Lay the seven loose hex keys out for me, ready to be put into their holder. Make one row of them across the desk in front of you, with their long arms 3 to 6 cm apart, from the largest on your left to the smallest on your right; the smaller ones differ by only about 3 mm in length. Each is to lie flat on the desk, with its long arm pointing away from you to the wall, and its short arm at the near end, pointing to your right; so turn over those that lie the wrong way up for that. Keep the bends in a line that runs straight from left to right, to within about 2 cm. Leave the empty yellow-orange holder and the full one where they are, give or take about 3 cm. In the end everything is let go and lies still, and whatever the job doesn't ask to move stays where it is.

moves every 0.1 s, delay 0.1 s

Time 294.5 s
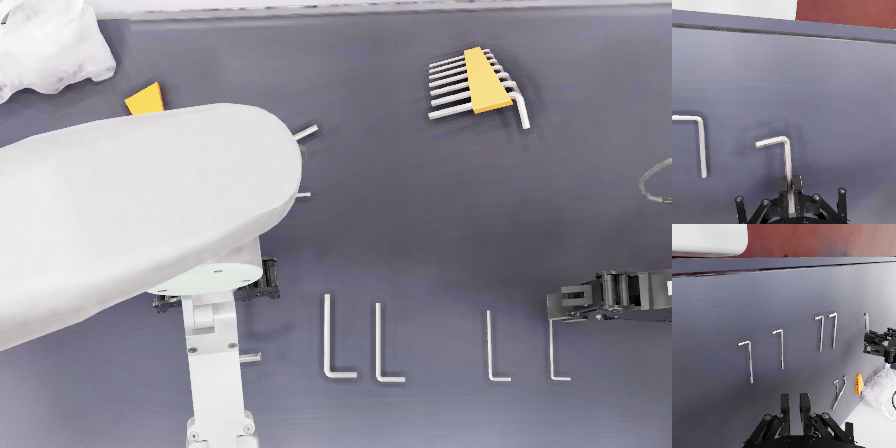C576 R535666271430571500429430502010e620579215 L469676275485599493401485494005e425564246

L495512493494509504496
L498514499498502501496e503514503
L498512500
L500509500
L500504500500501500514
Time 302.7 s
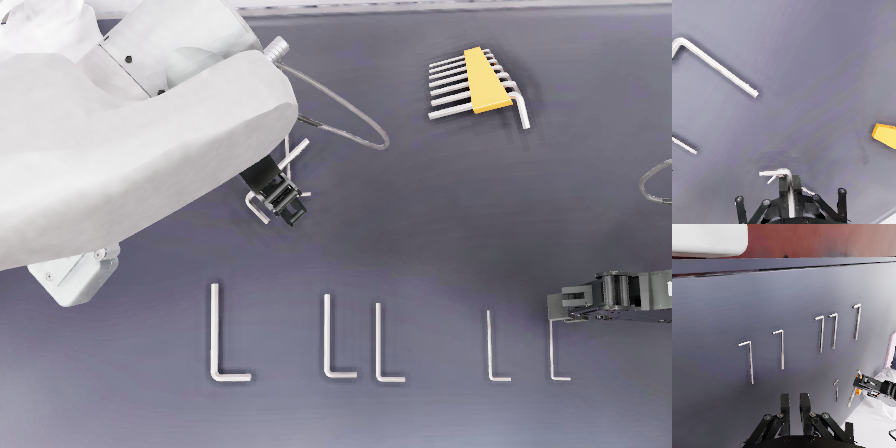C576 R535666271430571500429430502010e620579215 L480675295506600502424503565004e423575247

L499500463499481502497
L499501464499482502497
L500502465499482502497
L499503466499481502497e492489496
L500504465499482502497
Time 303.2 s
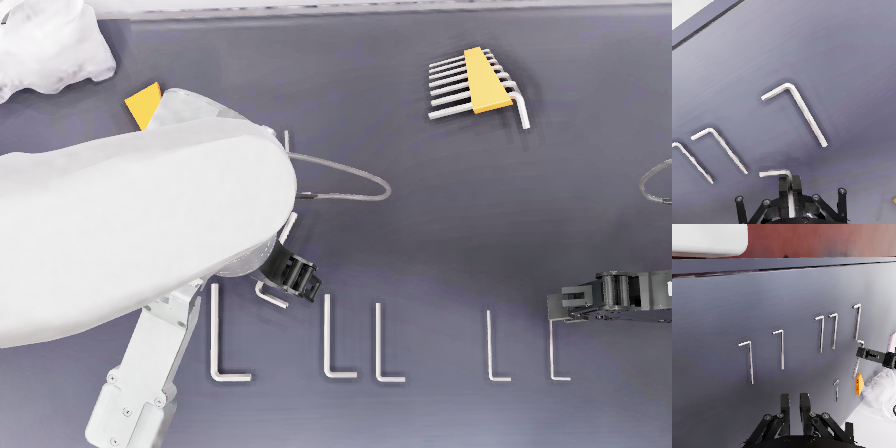C576 R535666271430571500429430502010e620579215 L480675277503600501406502534004e418572244

L499504470499482502497
L500504474498482501497
L499506483499481501497
L499508488499481502497
L499512493499489502497
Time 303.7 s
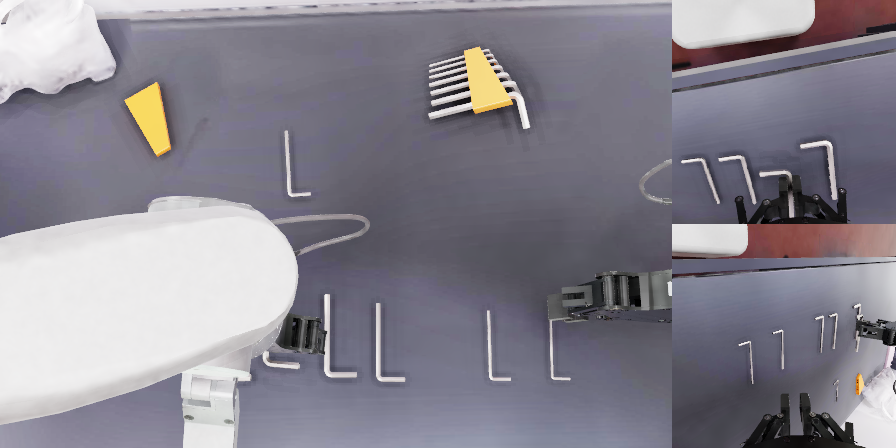C576 R535666271430571500429430502010e620579215 L480678267500600500400500502004e416572244

L501514497
L500512500
L499510500
L499506500500500500514
L498503500500500500508
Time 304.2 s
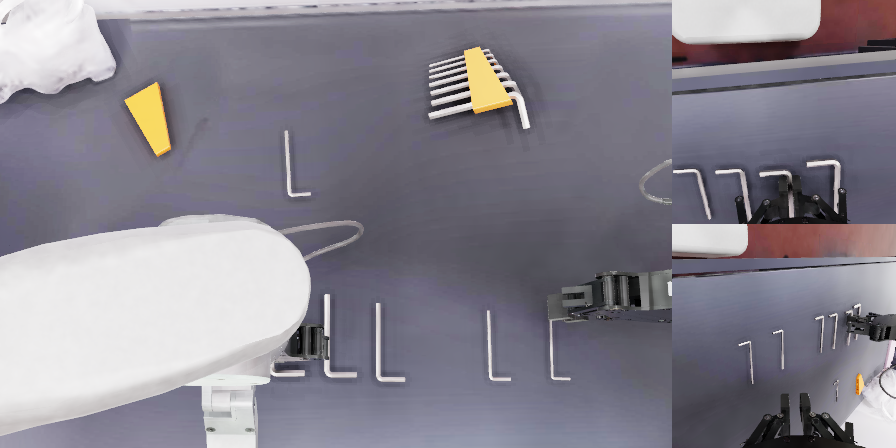C576 R535666271430571500429430502010e620579215 L480682267500600500400500501009e417574244

L498501500500500500506
L498501500
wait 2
L499497500
L500492500
L500482500
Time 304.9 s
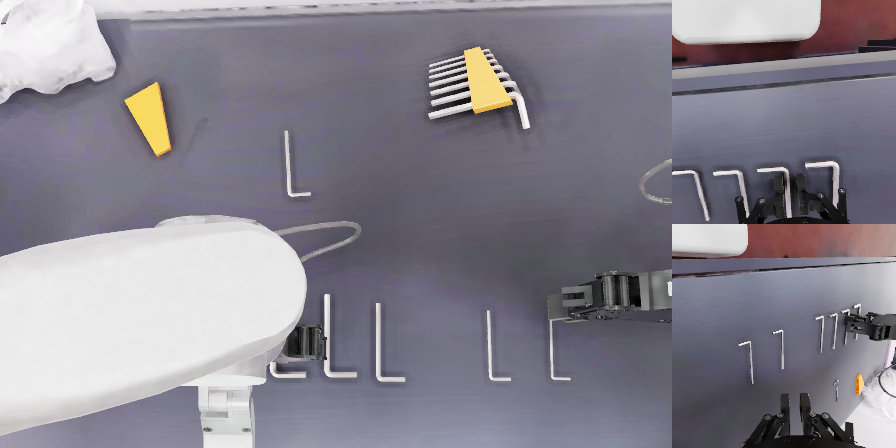C576 R535666271430571500429430502010e620579215 L480680267500600499400500501013e416572244

L501475501
L501483502e500486499
L501493502e502491500
hold
hold
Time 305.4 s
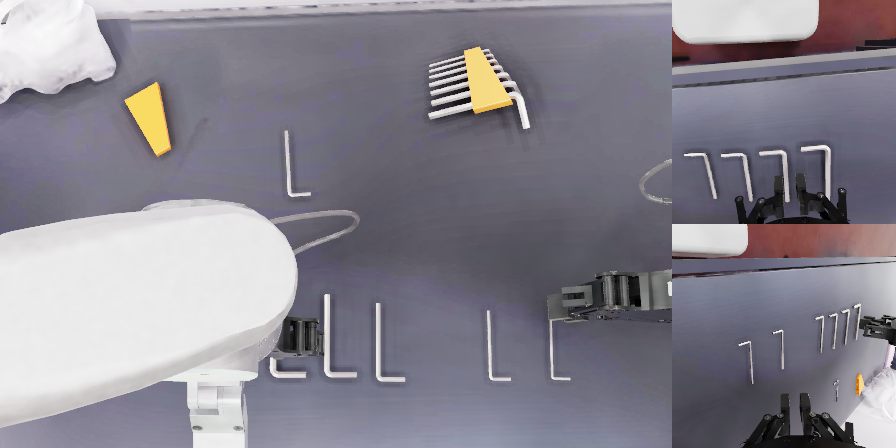C576 R535666271430571500429430502010e620579215 L480674267500600500400500501013e416569243

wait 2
L501500505
L501499510
L501499520500499500500
L503499527500498500500
L504499534
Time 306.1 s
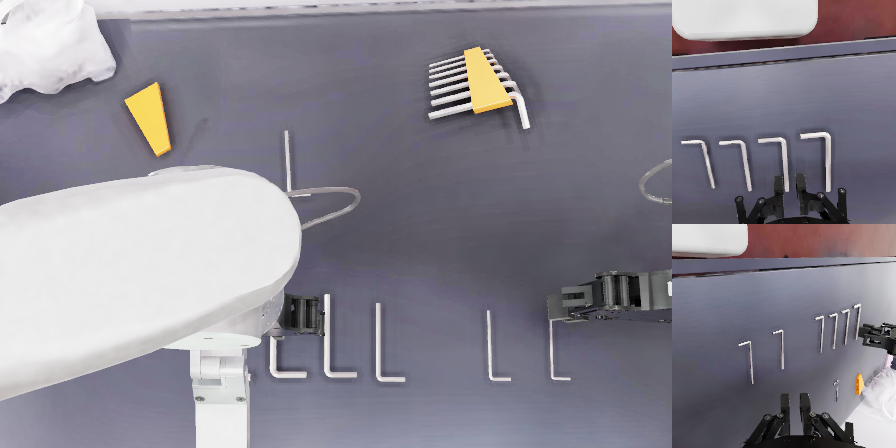C576 R535666271430571500429430502010e620579215 L480674274500600499400500500013e418569245

L503500537
L502500526
L502501524501498500500
L503502527
L503503530
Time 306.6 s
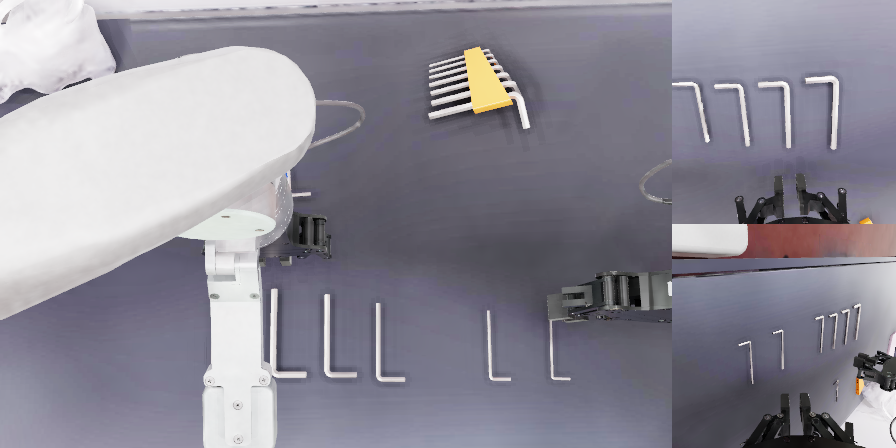C576 R535666271430571500429430502010e620579215 L481674289500600500400500499013e425572247

L503503527500498500500
L503503523
L503503520
L502503511
L501502509500499499500
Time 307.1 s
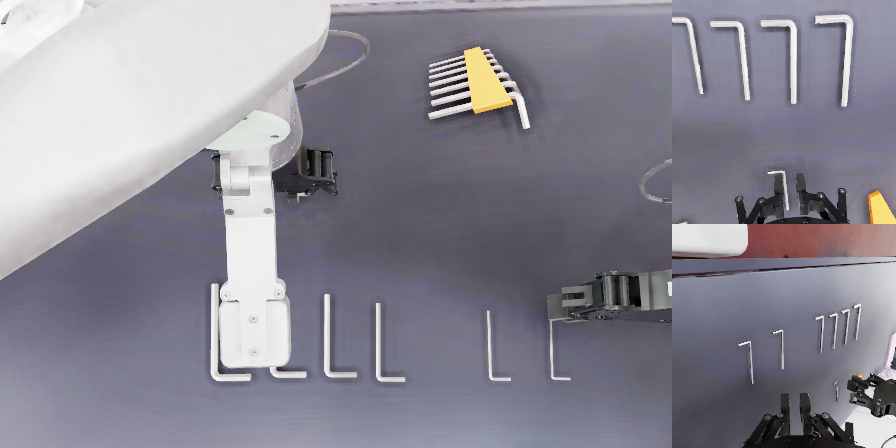C576 R535666271430571500429430502010e620579215 L483676299500600500400500497013e433575249

L501502510
L501502510
L502502508500499500500
L501502507
L501502507
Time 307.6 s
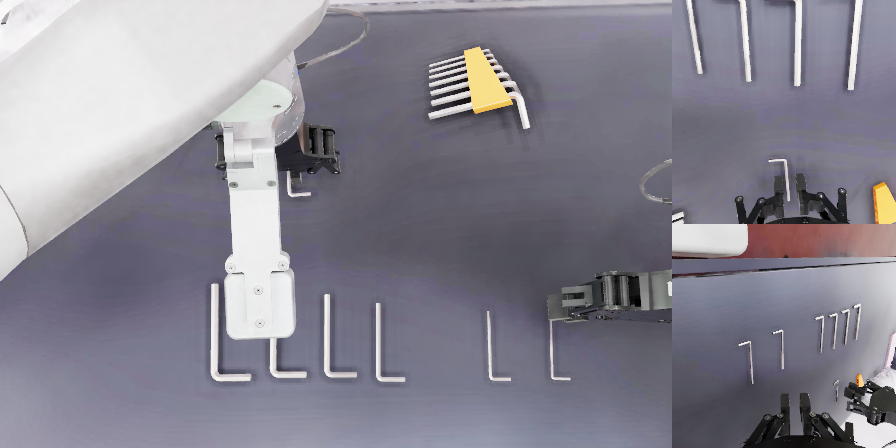C576 R535666271430571500429430502010e620579215 L483676303500600500400500496013e437577250

L501502507500499500500
L501502507
L501501505
L501501503
hold
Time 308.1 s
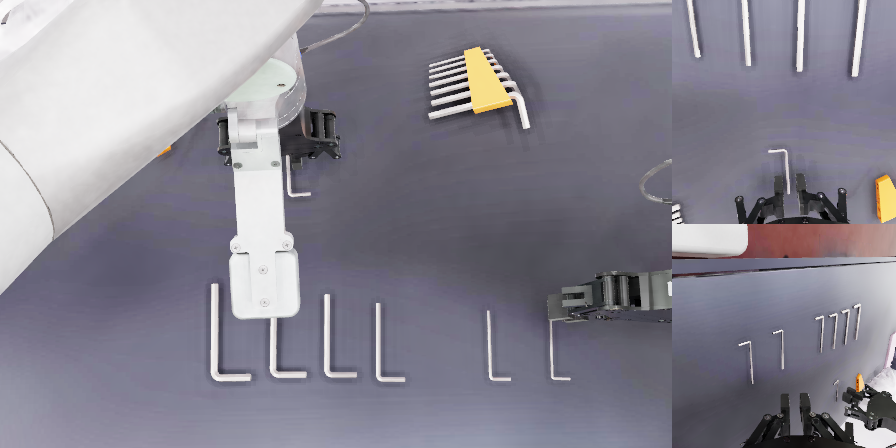C576 R535666271430571500429430502010e620579215 L483677306500600500400500495013e439579250

hold
hold
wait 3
L500506500
L500512501
L499513500
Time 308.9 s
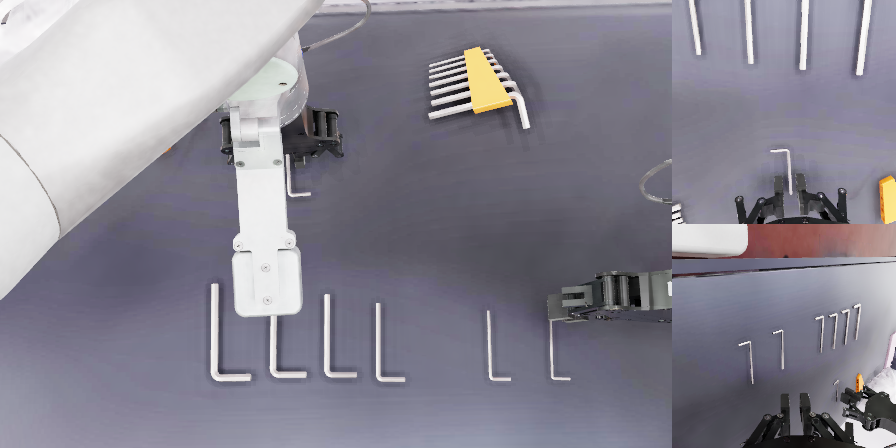C576 R535666271430571500429430502010e620579215 L484679306501600500400501495013e440580250

L498510500
L498507500
L499506500
L499505500
L498504500
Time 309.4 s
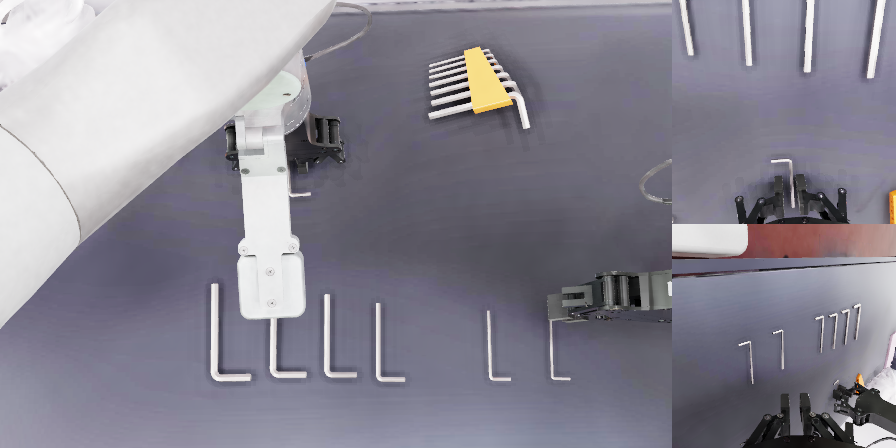C576 R535666271430571500429430502010e620579215 L484682306501600500400501495013e441583250

L498503500500499501495
L498504499500499501495
L499504499e498507499
L499503499e497506499
L500503499499500499496
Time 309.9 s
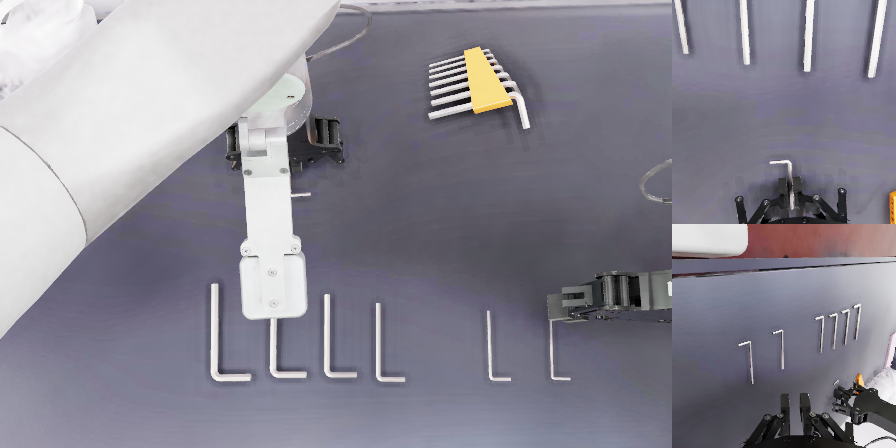C576 R535666271430571500429430502010e620579215 L484683307500600501400500495005e441583249

L499503498
L500498498
L500493498
L500483500
L499473503
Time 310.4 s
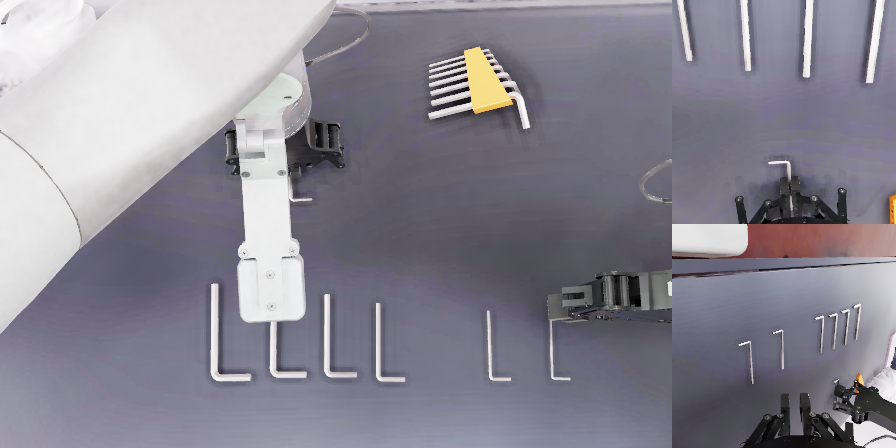C576 R535666271430571500429430502010e620579215 L484679305500600499400500495002e440583249

L499480504
L499492503
hold
hold
L499499501
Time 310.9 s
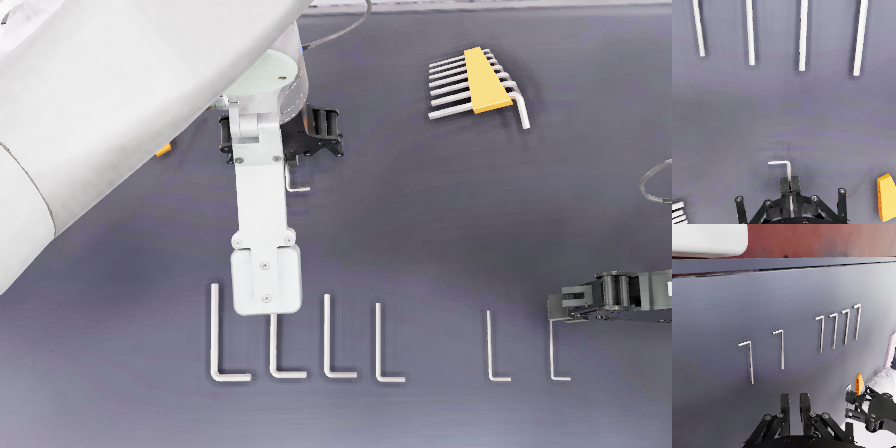C576 R535666271430571500429430502010e620579215 L484676306500600500400500495002e438580250

L499499501
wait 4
L506499494
L511498487
L519497478500502500499
L523497473
L520497477
L519498477499502500499
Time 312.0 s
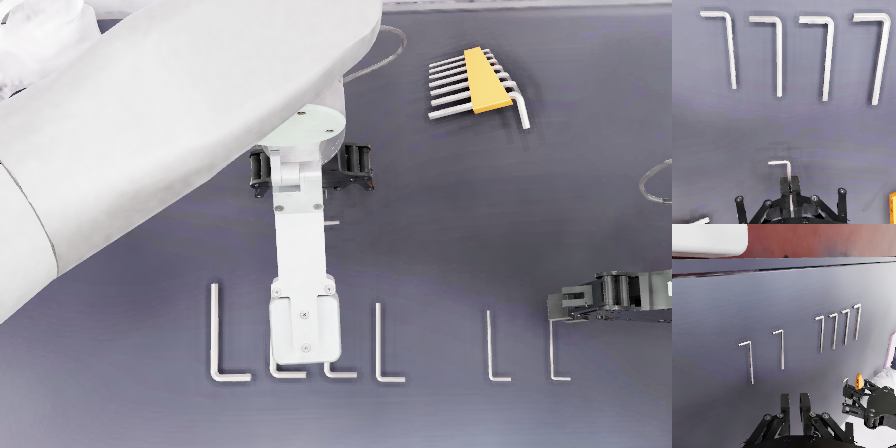C576 R535666271430571500429430502010e620579215 L492675295500600500400500496002e437577250

L521499475
L526499470e507490501
L517499481499502499499e507489501
L515500482
L518502477
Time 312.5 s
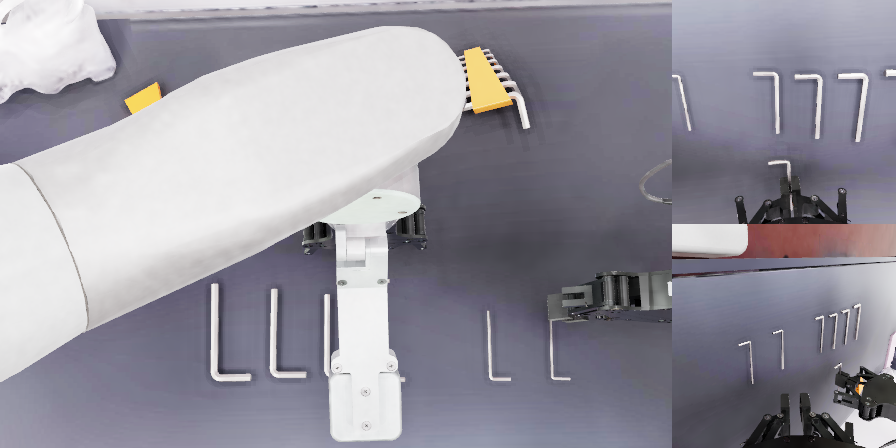C576 R535666271430571500429430502010e620579215 L500675286500600499400500497002e439574250

L525503469500503500499
L516501480
L516501481
L520502477500501500499
L518502479
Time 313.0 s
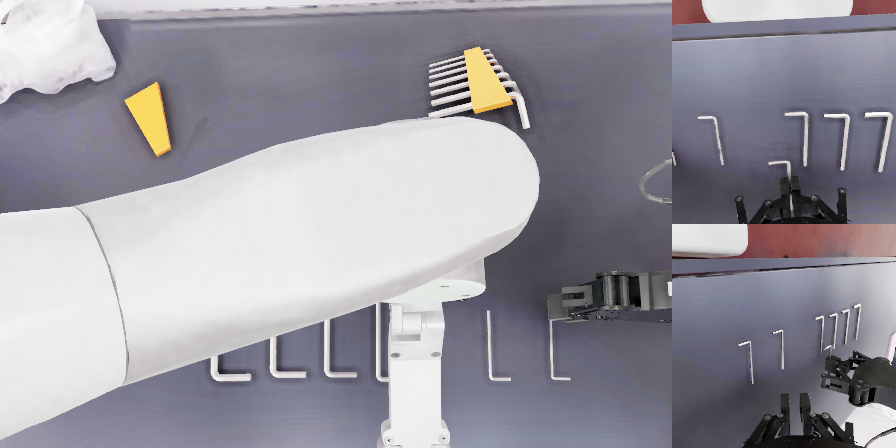C576 R535666271430571500429430502010e620579215 L509676274500600500400500499002e442574250

L513505485
L510508488499501500499e511501500
L508512490e510503500
L502513496
L499512500
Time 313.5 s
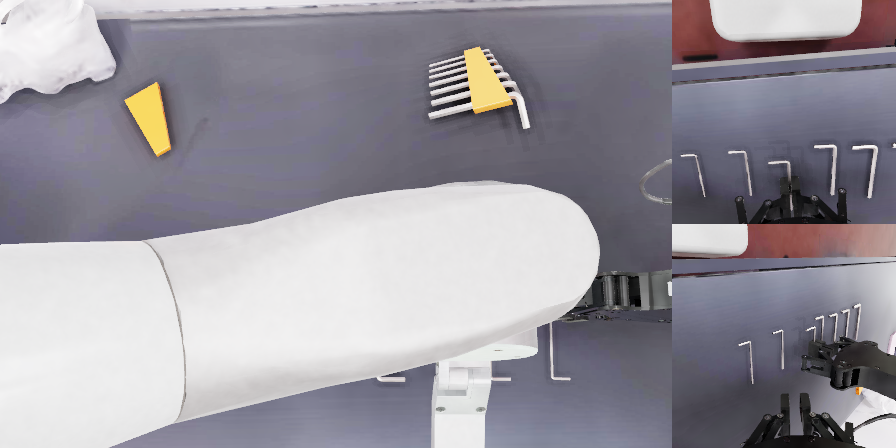C576 R535666271430571500429430502010e620579215 L513680269500600499400500501002e446575250

L499509499
L500505500500501500514
L500503500500501500510
L500502499500500500507
hold
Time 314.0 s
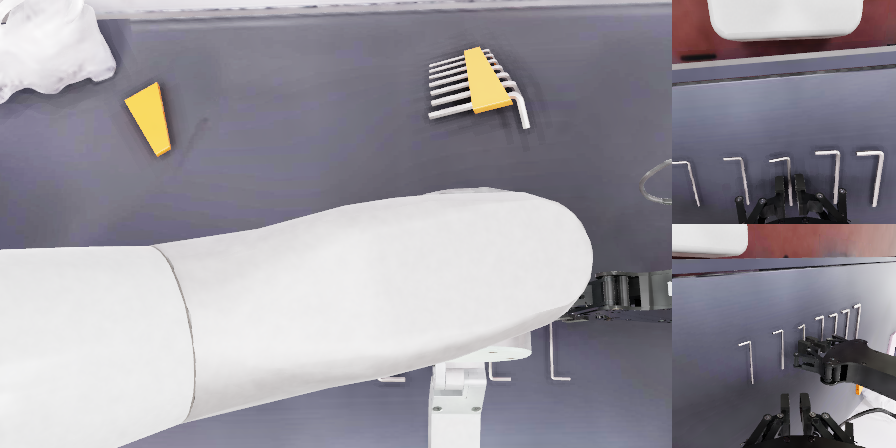C576 R535666271430571500429430502010e620579215 L513682269500600499400500501011e447576250

hold
hold
L500496500
L500491500
L501481501
L501475501
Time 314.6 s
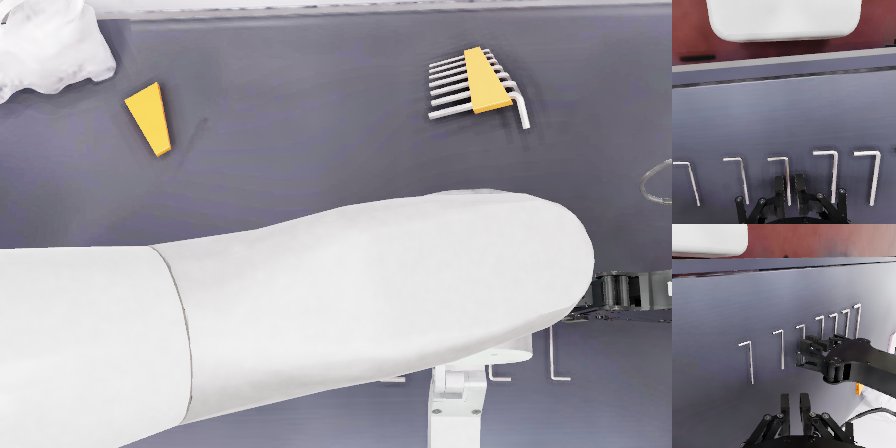C576 R535666271430571500429430502010e620579215 L513678269500600498400500501011e446575250

L501482501
L501492501
hold
hold
hold
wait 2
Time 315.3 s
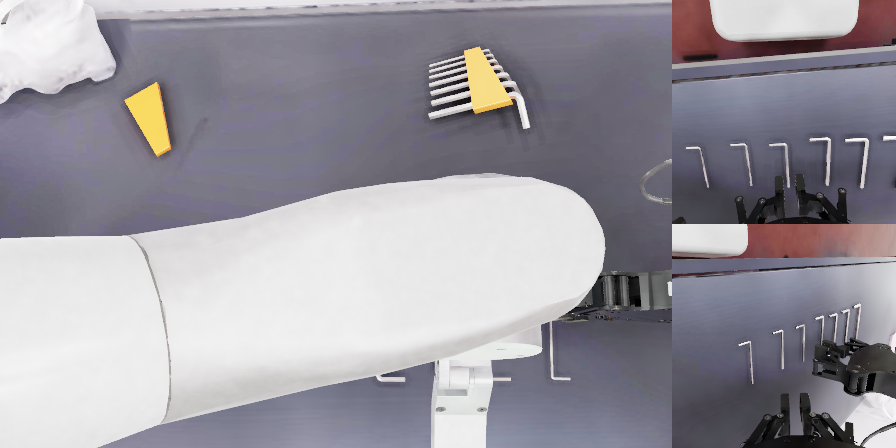C576 R535666271430571500429430502010e620579215 L513674269500600499400500501011e444572250

hold
hold
L495494502500500498529
L491488503500500495529
L482477507500500494521
L476469509500500494505
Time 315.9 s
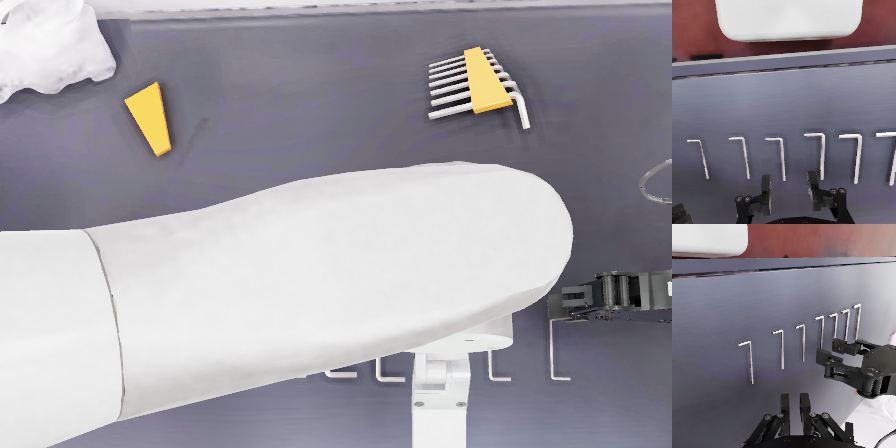C576 R535666271430571500429430502010e620579215 L509670270505600498400505501039e438569249

L475465511501500494500
L476467510501500494500
L483476507500500493500
L489484505500499493500
L494493502500500497500e490493495
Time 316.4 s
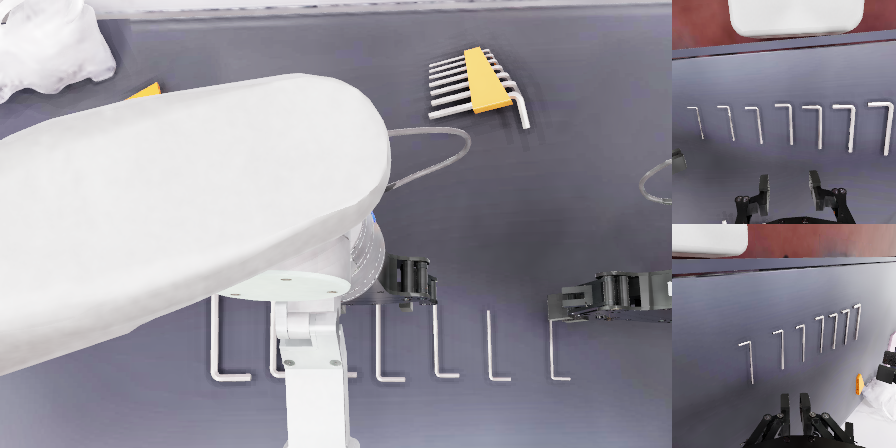C576 R535666271430571500429430502010e620579215 L500656274517599498401517501040e424562246

L498497501e498494498
hold
hold
hold
hold
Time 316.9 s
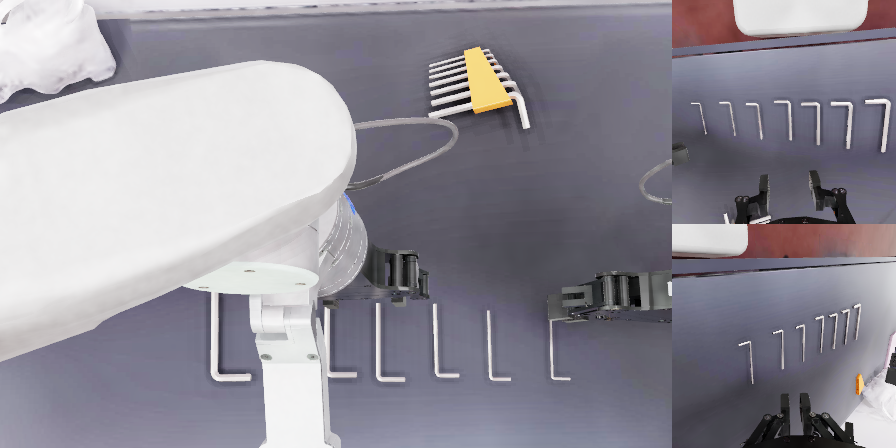C576 R535666271430571500429430502010e620579215 L500656274517598498401517501040e422561245

hold
hold
hold
hold
hold
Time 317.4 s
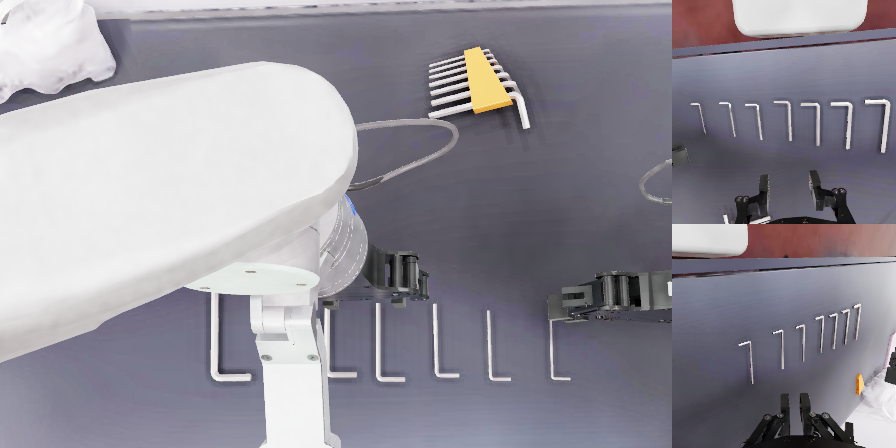C576 R535666271430571500429430502010e620579215 L499656274517599498401517501040e422561245

hold
hold
hold
hold
hold
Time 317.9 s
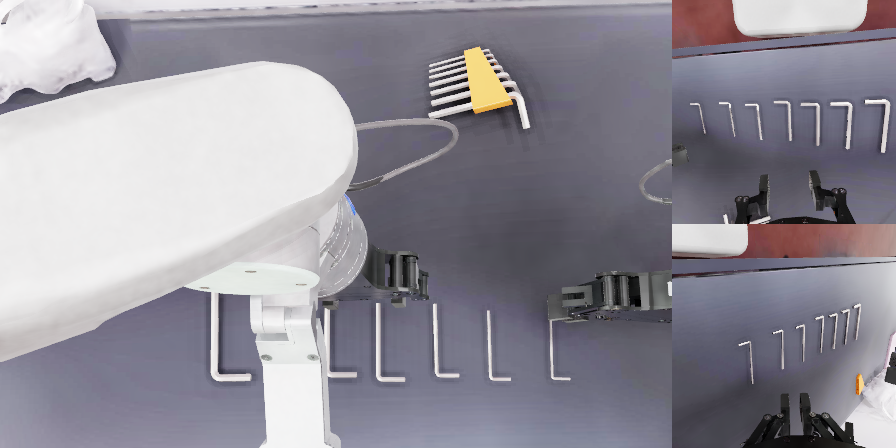C576 R535666271430571500429430502010e620579215 L499656274517599498401517501040e422561245

done
